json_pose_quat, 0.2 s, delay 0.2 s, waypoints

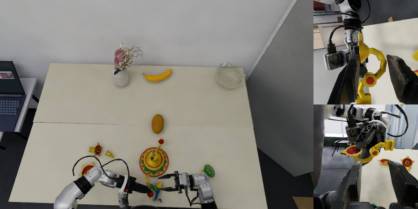R 195 -40 163, -13 99 11, 99 12 4, 32. L 166 14 158, -22 -90 -36, 10 35 -93, 34. Camera 72 -42 1107, 46 3 -89, 3 -100 -2
{"right": {"position": [0.195, -0.040, 0.163], "rotation": [0.550, -0.429, -0.510, -0.503], "gripper": 0.032}, "left": {"position": [0.166, 0.014, 0.158], "rotation": [0.064, -0.104, -0.819, 0.560], "gripper": 0.034}}

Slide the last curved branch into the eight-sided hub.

{"right": {"position": [0.190, -0.030, 0.167], "rotation": [0.573, -0.397, -0.511, -0.502], "gripper": 0.031}, "left": {"position": [0.160, 0.015, 0.166], "rotation": [0.033, -0.181, -0.795, 0.578], "gripper": 0.000}}
